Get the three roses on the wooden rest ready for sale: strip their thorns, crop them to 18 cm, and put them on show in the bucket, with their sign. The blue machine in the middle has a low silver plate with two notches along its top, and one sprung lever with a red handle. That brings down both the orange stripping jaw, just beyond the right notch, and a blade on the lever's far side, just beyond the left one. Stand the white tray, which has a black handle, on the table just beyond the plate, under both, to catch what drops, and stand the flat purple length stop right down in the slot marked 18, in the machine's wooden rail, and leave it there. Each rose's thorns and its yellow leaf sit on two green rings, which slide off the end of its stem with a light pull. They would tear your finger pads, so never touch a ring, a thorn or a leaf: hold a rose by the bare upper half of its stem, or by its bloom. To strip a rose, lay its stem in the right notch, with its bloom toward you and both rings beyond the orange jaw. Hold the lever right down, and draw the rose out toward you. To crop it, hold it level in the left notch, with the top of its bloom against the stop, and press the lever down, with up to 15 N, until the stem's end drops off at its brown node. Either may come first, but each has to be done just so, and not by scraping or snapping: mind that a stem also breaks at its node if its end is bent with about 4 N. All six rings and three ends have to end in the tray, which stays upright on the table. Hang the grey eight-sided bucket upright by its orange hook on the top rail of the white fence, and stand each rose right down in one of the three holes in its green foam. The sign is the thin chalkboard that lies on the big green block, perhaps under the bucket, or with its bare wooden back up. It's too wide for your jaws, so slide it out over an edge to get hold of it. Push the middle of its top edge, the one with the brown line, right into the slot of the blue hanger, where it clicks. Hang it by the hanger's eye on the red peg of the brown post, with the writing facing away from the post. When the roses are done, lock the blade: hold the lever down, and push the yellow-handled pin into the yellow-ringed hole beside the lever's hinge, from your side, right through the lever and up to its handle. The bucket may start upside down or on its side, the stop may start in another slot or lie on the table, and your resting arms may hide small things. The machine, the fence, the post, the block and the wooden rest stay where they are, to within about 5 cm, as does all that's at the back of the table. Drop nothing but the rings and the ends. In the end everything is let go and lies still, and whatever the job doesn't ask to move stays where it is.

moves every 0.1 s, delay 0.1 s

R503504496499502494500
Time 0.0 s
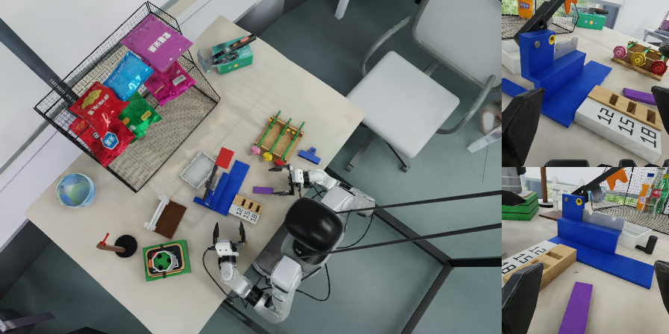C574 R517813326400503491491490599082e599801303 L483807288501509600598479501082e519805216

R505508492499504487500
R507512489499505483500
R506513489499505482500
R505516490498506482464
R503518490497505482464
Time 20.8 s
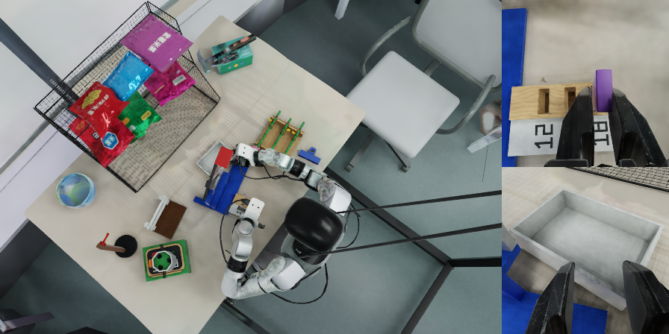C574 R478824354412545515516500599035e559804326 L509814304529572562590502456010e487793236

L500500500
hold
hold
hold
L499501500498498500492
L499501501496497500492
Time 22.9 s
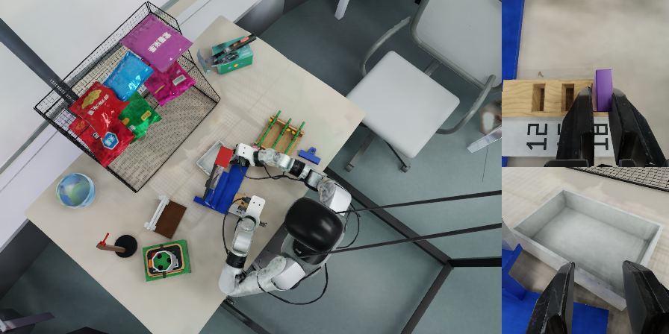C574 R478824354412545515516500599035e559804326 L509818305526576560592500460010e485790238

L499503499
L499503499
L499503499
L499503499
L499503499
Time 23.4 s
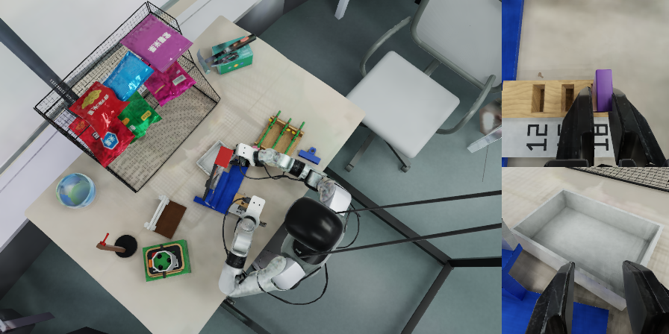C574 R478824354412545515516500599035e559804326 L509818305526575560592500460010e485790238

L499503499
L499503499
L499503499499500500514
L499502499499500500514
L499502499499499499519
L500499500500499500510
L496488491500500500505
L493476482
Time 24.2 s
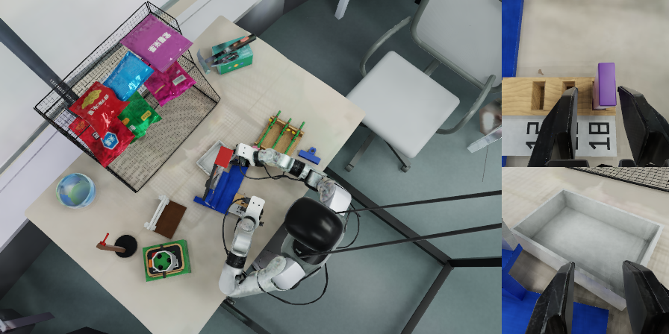C574 R478824354412545515516500599035e559803327 L508818304524576560592501462030e485789235

R502495507499502494500 L487471475501498500500
R504490513498503488500 L484472475502496500500
R505492511498503490500 L489481484502496500500
R508496510496504489500 L483487488504492501500
R509496511496504488500 L476492486505488501500
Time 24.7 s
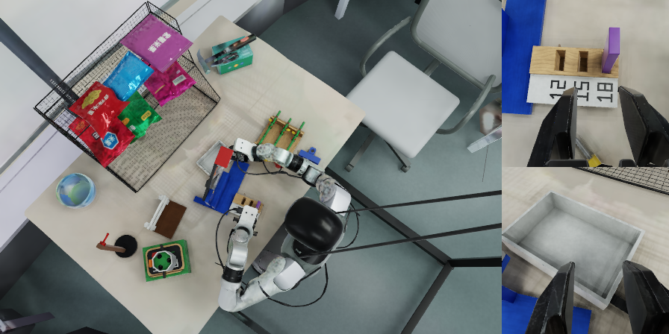C574 R479821358418555516519499598035e556800331 L502810295520576561595501468030e486782225

R509494512496504489500 L474494486504487502500
R513497513496505488500 L471490489506487504500
R517499514495505486500 L468490487506485505500e517481474
R515499512496504488500 L471492488505486505500e514482478
R517503508495505487500 L469488490507485505500
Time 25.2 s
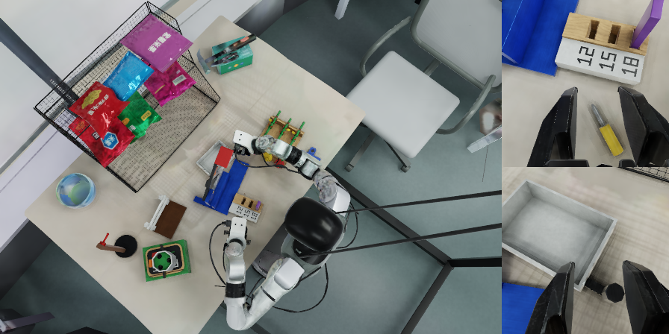C574 R484817365430568520525498597035e553794335 L490810286503576565599504490030e492777213

R519506505494505485500 L466488488507483504500
R515505504495504488500 L471490489505486504500
R516510500496504489500 L469487491506486506540
R517514494495504489500 L468489488505483506540
R513510495497503491500 L464491483505478505539
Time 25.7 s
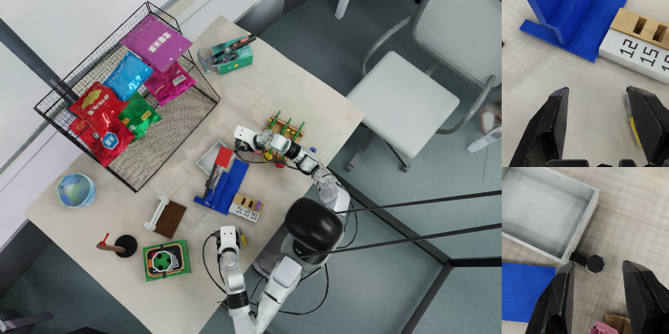C574 R490820366444580519531499595035e551790338 L479808281486571569599506513063e498775207

R506505496498501496500 L464491483505477506520
L468492483505477505508
L471493484504478504500
L475495485504478504500
L477496486504477503500
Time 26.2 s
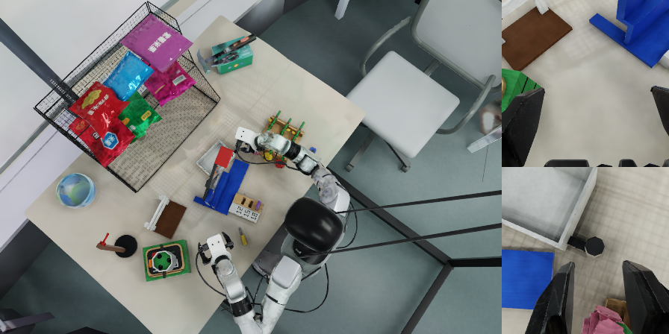C574 R492821365447583518531499595035e551790338 L465806275458564564588512546081e503780205

Re502496503 L481497488504477503500
Re503495504 L484497490503478503500
L487499491503479503500
L490501491503479502500
L490501492504478502500
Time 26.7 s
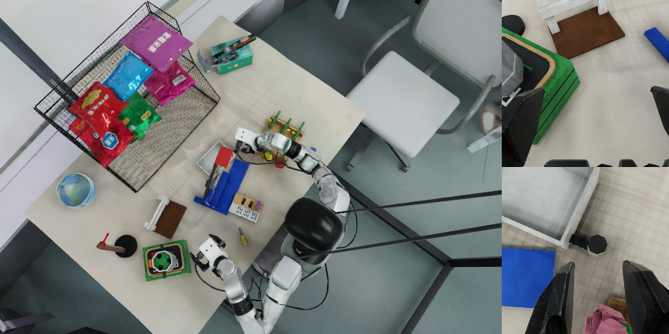C574 R492822364447583518531500595035e552789338 L456805270434558548566513574081e503786207

R500499502 L491499493504478502500
L490500493504479502500e497511509
L490500492504479502500
L489500491504478503500
L487500490504478502500
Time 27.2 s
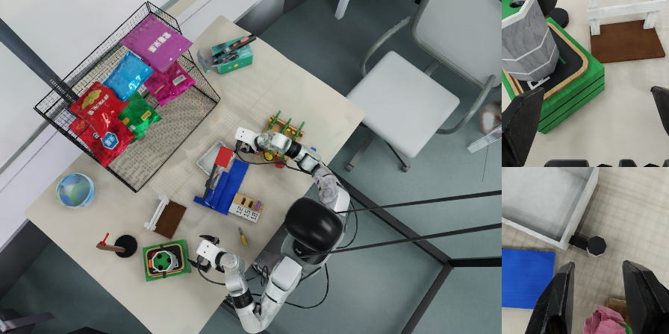C574 R492822365447583518531500595035e552789339 L451803267419552527537510592081e502792212

L485500488503478502500
L483499486503478503500
Re503495504 L483499486503479503500
Re503494504 L484498487503481503500
L486498489502485502500
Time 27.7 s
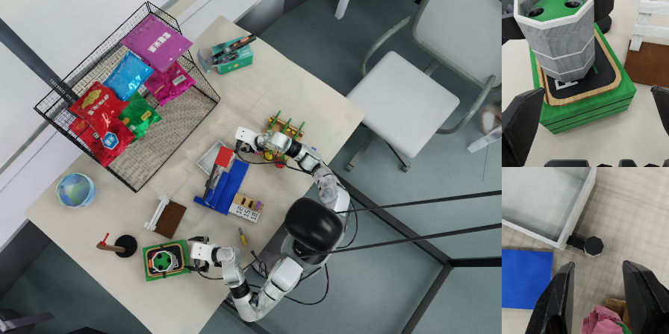C574 R492821366447583519532499595035e552788339 L443803262412548503506505600081e500797219

R498501497 L489498491501488502500
L491498493501491502500
L492498495501492502500
L492498495501493502500
L492498496501493501500
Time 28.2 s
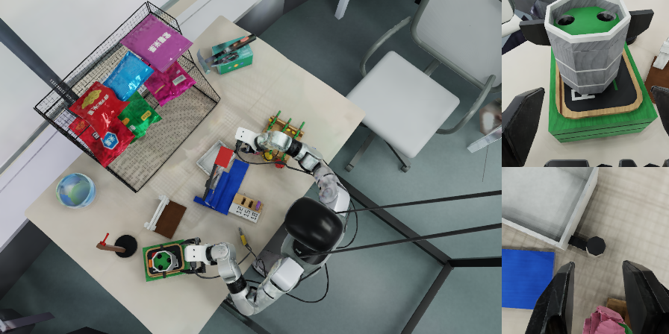C574 R492822365447583518531500595035e553787340 L439802259412546490490503599081e498799223

L493497496501493501500
L495498498501495501500
Re502495503 L498498499e501505506
Re502495503 Le502504504
L499497500
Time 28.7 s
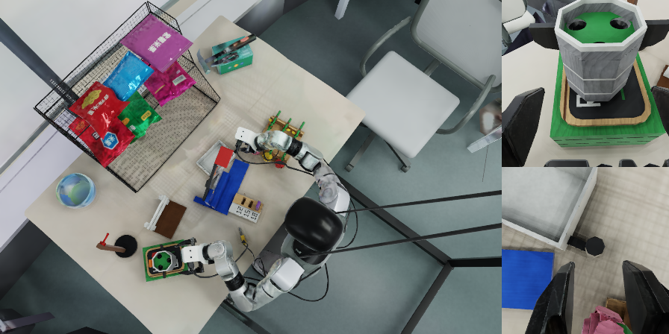C574 R492821365447583519532499595035e553787340 L437803258413547484483502599081e497800225

R499501498 L499496500
L499496501
L499497501
L500498501
hold
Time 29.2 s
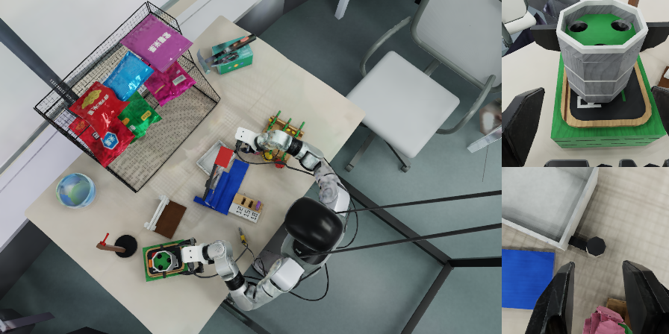C574 R492822365447583518531500595035e553786340 L437802257412545484483502599081e498800226

hold
hold
hold
R493509502 L490504498
R486518504 L480508497501501500500
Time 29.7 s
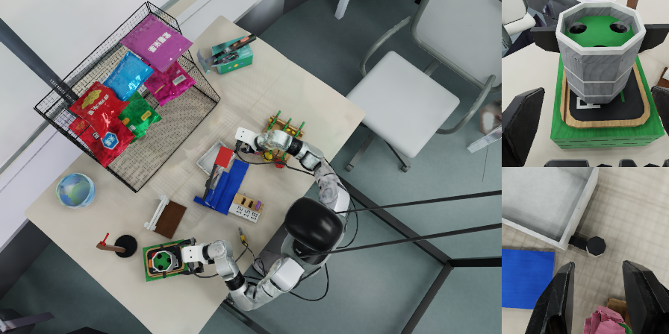C574 R491822365447583518531500595035e552786340 L436802258412545485484502599081e497800226

R485520504 L472511494
R489517504501501499500 L470512494
R494511504 L477509495
R496507502 L485508496
R499503501501500499465 L492505498
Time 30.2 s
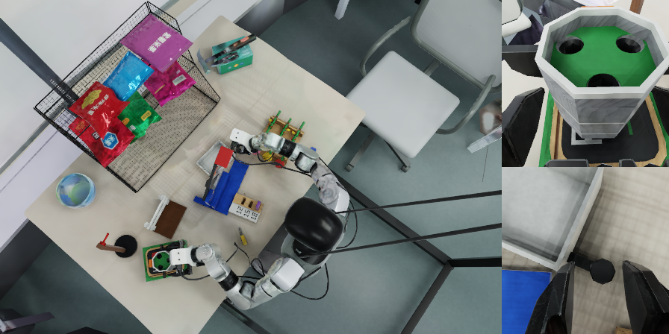C574 R487828366447583518533500595035e549786339 L426806256412546486485501599081e495799227

R499501499501499499465 L495502499
R498494499501499500479 L497500500500500501465
R498489499500498500484 L498500500500500501465
R490489496500492500484 L499489508500504501477
R482491493500487501484 L500478516500508500484
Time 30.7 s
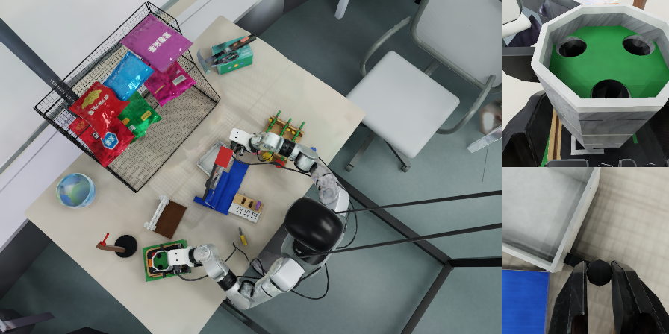C574 R486826366447583516530500595017e547785339 L425806256412545486485502599064e494798227

R479498490501483500490 L502479531500513500484
R481503489501483499490 L503487539501516500484
R488503492501488499490 L503497529500512500490
R490503489501490500490 L504499531500512499490
R490502486502489500490 L504498536501513499490
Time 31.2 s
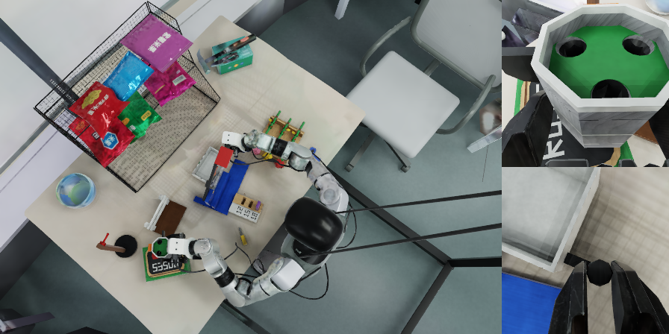C574 R479826362445583505511501599017e542780338 L426801268411545502503503600064e491796230

R490500487501491501490 L503498530501510500490
R490499485501492500490 L504503530501511499490
R490499483501492500490 L504504534500512500490
R491499485501493500490 L502502529501510500490
R495498492501495501490 L502507526500509500490
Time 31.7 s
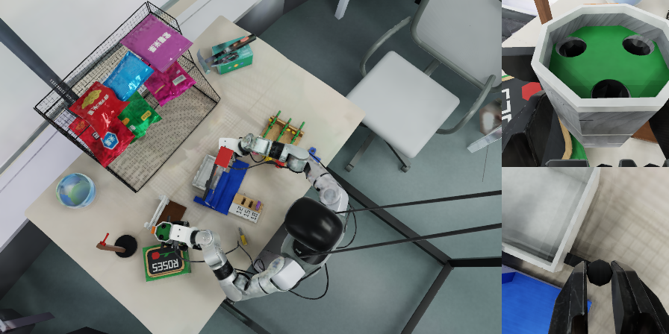C574 R476827356445583499499501600017e540780337 L428801282413546519522501598064e489795234

R496497497501497501490 L501509524500509500490
R497497498 L501509527501510501490
R498499500 L500504518502506501490
R498498499 L500503515502505501490
R498498499 L499502515502504501490
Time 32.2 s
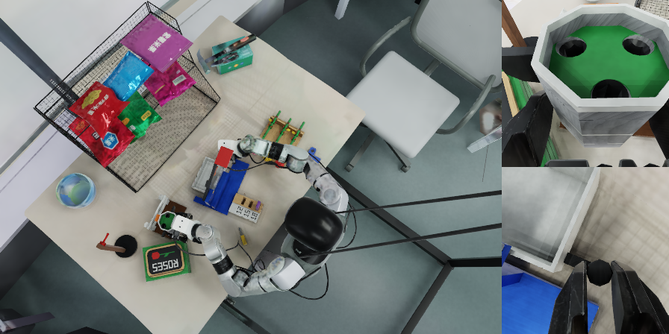C574 R475827355444583498497500600017e540780337 L429806289416547527532503595064e489796237

R498499499 L499502515502505501490
R499499499 L499502513502504501490
L499501511502504501490
L499500511502503501490
L499499512502503501490
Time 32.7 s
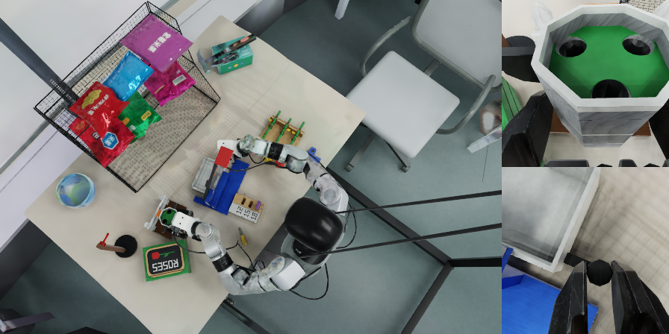C574 R474826355444583498497500600017e540780337 L429809293418547532538503593064e489796238

L500499512502503501490
L500498509502502501490
L499496507502501501490
L499494505502501502490
L499494505
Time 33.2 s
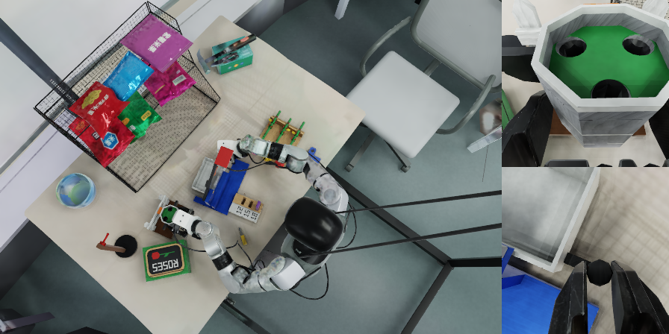C574 R475826355444583498497500600017e540780337 L429810295419547534540503592064e488796239

L499494505503501502490
L499494504
L499495503
L500497502
L500498501
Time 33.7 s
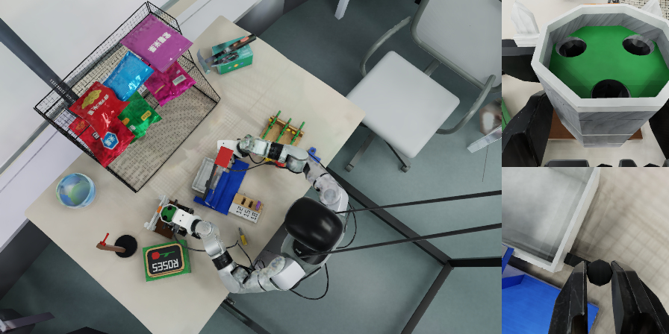C574 R475826355444583498497500600017e540780337 L429809296418546536541501591064e488796239

hold
hold
R501501498 L498500502
R502501496500501500490 L495500503
R502501496 L494501502
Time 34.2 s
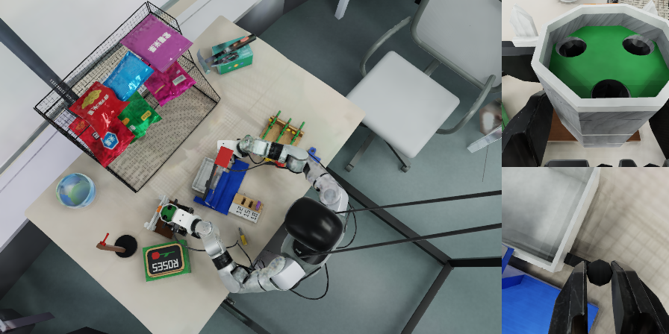C574 R475826354444583499496499600017e540781337 L428808297418545537541501591064e488796240

R504501495 L494504500
R504501494499501499490 L493504501498500499490
R503501495 L494503501
R502502494 L494504501
R502503494 L495506501
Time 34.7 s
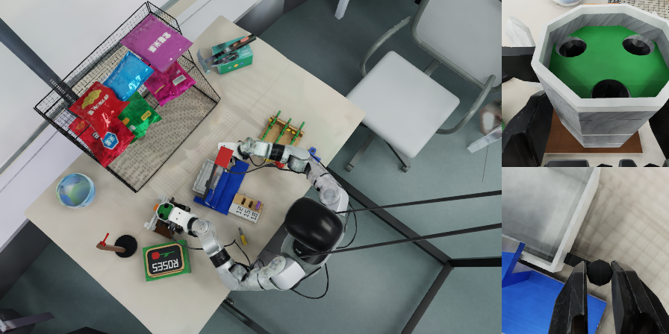C574 R476826353445584500498498600017e541782337 L426809298418545536541502591064e487795242

R501503494 L496505501
R500503495 L497506500
R500504494 L499508499
R500504494 L499506499
R500502495 L500507499
